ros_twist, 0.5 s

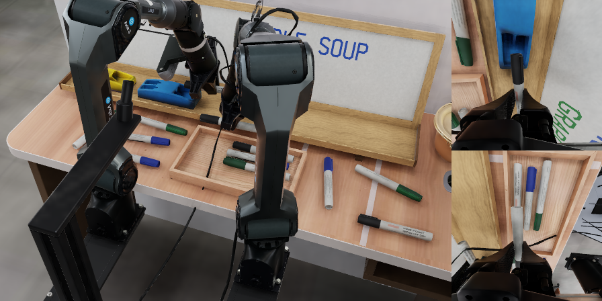R 240 1 98, 6 19 -98, -99 -8 -8, 15. L 359 95 84, 31 -15 -94, 95 14 29, 15. Camera -516 -281 765, 68 27 -68, 36 -93 0

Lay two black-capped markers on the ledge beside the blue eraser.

right_twist: {linear: {x: 0.000, y: 0.000, z: 0.000}, angular: {x: 0.00, y: 0.00, z: 0.00}}
right_gripper: {position: 0.000}
left_twist: {linear: {x: 0.020, y: -0.042, z: -0.009}, angular: {x: 0.03, y: -0.06, z: -0.10}}
left_gripper: {position: 0.000}
